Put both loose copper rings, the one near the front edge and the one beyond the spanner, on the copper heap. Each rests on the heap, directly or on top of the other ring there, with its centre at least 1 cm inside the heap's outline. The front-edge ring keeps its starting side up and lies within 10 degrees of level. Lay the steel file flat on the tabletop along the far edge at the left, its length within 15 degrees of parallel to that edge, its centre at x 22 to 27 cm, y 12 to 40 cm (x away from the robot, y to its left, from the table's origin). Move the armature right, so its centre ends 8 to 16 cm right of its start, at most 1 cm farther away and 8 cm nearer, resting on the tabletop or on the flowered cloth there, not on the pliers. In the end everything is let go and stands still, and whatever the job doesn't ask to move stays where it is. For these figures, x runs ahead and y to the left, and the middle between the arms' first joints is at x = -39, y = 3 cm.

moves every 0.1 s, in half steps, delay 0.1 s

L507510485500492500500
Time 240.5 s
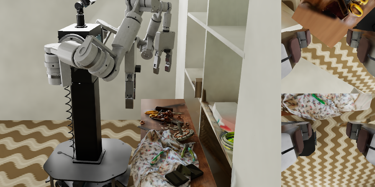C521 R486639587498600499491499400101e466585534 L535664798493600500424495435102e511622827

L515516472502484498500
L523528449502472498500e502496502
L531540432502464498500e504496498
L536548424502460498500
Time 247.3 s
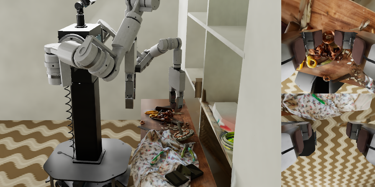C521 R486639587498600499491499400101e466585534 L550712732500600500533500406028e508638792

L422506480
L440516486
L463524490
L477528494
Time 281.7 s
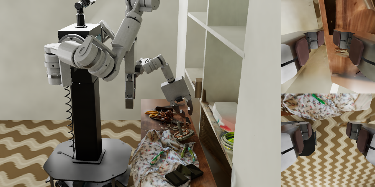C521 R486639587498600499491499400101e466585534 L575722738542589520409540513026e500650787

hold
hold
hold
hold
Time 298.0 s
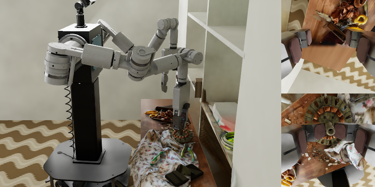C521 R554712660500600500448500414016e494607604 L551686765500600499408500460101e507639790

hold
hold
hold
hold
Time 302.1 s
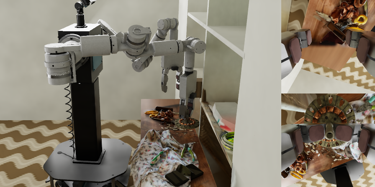C521 R563697664500600500448500415004e490586626 L551686765500600499408500460101e507639790

hold
hold
Re503508494
Re503508494
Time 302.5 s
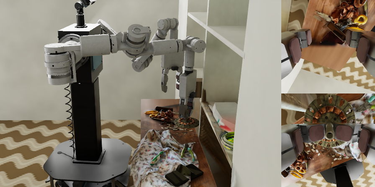C521 R563697665501600499449500414004e490586627 L551686765500600499408500460101e507639790

hold
hold
hold
hold
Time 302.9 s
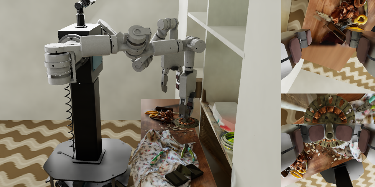C521 R563697665500600500449500414004e490587626 L551686765500600499408500460101e507639790

hold
hold
hold
R486502481
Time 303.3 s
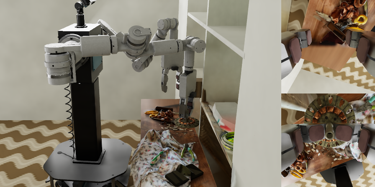C521 R563697665500600500449500414004e491590621 L551686765500600499408500460101e507639790

R470502463
R456508446
R449508431
R444506429
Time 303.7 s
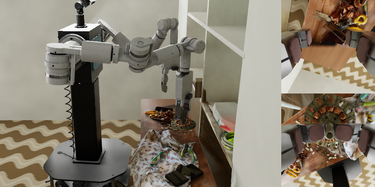C521 R554698656500600500449500414004e494600601 L551686765500600499408500460101e507639790

R446506429
R449506431
R449506433
R460520448
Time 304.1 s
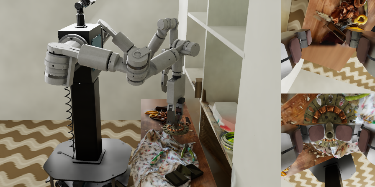C521 R542699642500600500449500414004e492608582 L551686765500600499408500460101e507639790

R474534460
R486546479
R495550492
R498546498
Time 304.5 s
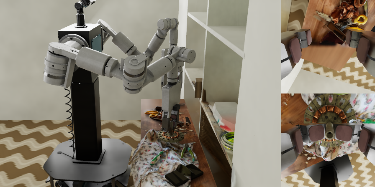C521 R538707637500600499449499414004e489613573 L551686765500600499408500460101e507639790

R498542498
R498534500
R498526500
R500512500
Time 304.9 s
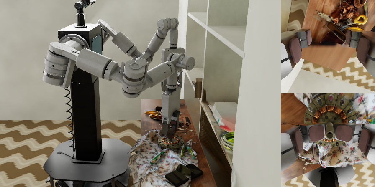C521 R538714637500600499448500414004e488616573 L551686765500600499408500460101e507639790

hold
hold
hold
R500494500500500500517
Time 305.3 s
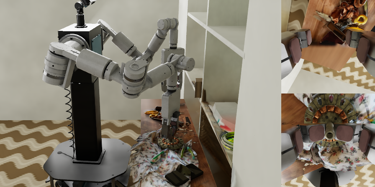C521 R538715637500600499449500414004e488617573 L551686765500600499408500460101e507639790

R500488500500500500517
R500480500500500500519
R500474500500500500514
R502464500500500500519
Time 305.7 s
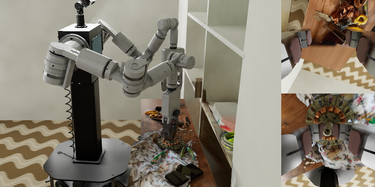C521 R538711637500600500449500414037e489615573 L551686765500600499408500460101e507639790

R502460500500500500514
R502452500500500500524
R502448500500500500520
R500436500500500500536
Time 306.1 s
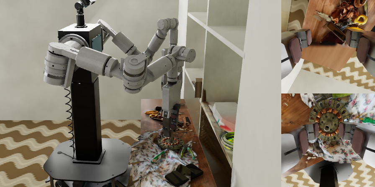C521 R538701637500600499449500414072e490610573 L551686765500600499408500460101e507639790

R498426496500500500530
R477426476500500498510
R457430456
R441446438
